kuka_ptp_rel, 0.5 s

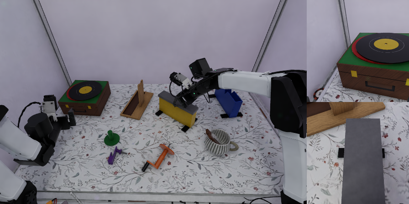R joints 29 118 97 -30 -14 -18, 459 -102 129, 39 50 -77, 79 -62 -1, 78. L joints -3 90 12 73 -15 3, 367 427 141, 97 21 -11, 21 -97 -9, 95. Camera -166 -6 654, 76 3 -65, 3 -100 -2

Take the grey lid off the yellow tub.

R: PTP_REL {A1 0.34, A2 2.21, A3 0.86, A4 1.51, A5 0.19, A6 0.35}
R: GRIP(77.9)
